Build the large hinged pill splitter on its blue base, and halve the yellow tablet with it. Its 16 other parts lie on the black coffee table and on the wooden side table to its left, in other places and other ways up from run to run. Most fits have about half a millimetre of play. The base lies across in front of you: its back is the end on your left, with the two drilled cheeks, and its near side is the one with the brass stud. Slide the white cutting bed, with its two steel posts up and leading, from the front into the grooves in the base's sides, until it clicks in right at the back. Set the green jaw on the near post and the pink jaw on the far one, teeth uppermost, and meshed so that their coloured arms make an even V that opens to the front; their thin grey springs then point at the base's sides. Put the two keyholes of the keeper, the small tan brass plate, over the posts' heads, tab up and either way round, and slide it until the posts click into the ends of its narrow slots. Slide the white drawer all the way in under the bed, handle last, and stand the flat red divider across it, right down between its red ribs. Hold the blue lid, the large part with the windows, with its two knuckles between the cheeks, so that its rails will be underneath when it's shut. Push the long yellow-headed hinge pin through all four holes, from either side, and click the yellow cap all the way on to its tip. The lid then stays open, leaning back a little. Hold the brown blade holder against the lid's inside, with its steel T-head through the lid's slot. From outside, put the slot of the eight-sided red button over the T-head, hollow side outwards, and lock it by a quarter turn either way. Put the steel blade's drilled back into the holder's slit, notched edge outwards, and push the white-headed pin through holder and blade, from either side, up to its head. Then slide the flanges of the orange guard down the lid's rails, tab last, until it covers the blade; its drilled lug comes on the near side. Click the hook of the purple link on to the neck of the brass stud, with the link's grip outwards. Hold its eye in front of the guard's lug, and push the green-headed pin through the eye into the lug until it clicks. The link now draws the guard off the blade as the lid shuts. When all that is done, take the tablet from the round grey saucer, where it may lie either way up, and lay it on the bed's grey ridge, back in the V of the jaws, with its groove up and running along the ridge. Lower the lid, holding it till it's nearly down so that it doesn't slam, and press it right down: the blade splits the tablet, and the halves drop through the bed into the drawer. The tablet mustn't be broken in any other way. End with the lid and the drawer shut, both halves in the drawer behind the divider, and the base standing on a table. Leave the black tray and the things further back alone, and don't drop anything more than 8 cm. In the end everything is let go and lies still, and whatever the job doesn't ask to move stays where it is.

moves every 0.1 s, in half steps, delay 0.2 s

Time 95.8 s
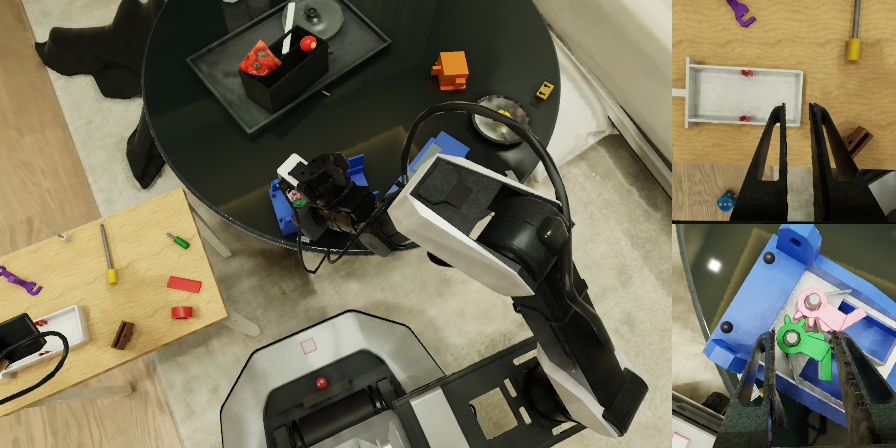C570 R486672323448574543564500577031 L389650267474582552590500544015

R497500503
R497500503
hold
R498496504502500501514
R500494504502498501508
R509482495
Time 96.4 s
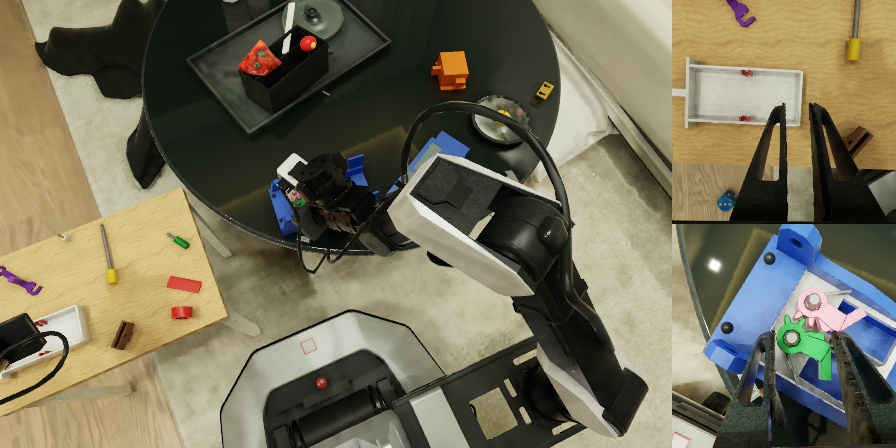C570 R486672323447574543563501577036 L389650267474582552590500544015

R516466483500500500500
R520454480
R518444484
R508456492505502504500
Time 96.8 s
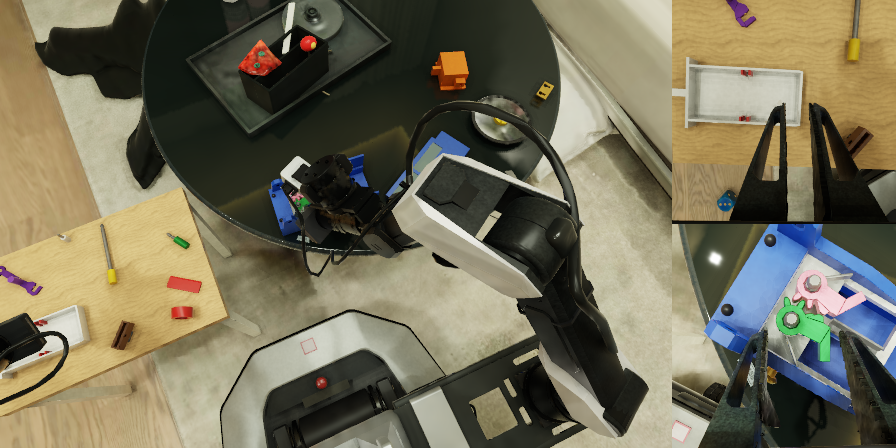C570 R489672321449576541563501578039 L389650267474582552590500544015

R500472500505502504500
R497484503
R498490504
R498490504
